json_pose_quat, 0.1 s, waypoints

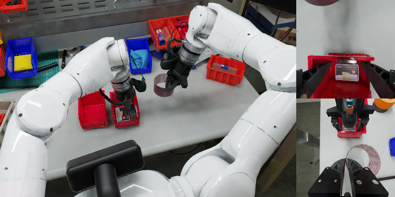R 440 -306 140, 8 36 -93, 98 -20 1, 3. L 481 -174 41, 5 -19 -98, -98 20 -9, 73. Camera -161 17 828, 62 -26 -74, -38 -93 0
{"right": {"position": [0.440, -0.306, 0.140], "rotation": [0.115, -0.762, -0.621, -0.145], "gripper": 0.003}, "left": {"position": [0.481, -0.174, 0.041], "rotation": [0.039, 0.625, -0.775, 0.089], "gripper": 0.073}}

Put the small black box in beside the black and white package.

{"right": {"position": [0.441, -0.298, 0.140], "rotation": [0.115, -0.761, -0.622, -0.143], "gripper": 0.000}, "left": {"position": [0.488, -0.151, 0.109], "rotation": [0.042, 0.624, -0.775, 0.088], "gripper": 0.072}}
